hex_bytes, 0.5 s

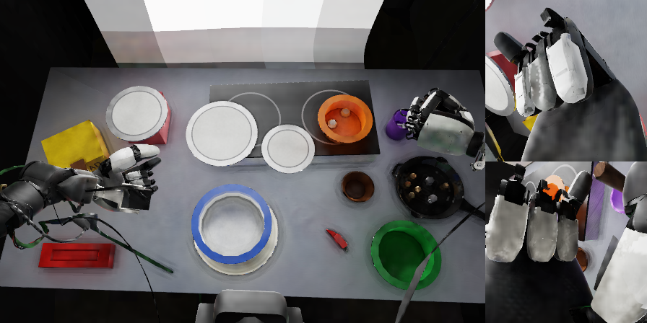R 382 709 400, 5 80 60, 100 -1 -8, 37, tips 43 103 67, 46 40 74, 26 75 5, 39 74 -10, 51 73 -28. L -215 726 292, 58 16 80, -9 99 -13, 23, tips 19 -96 76, 19 -47 77, 18 -73 13, 35 -73 3, 51 -72 -7. Camera 870, -3 93 36, 100 4 0

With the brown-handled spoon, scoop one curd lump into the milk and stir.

7F87F1886815823808FFF8097647D87F88957D0800800800800800800800800800800800800800800800B36800800800800800800800800800800800800800800800
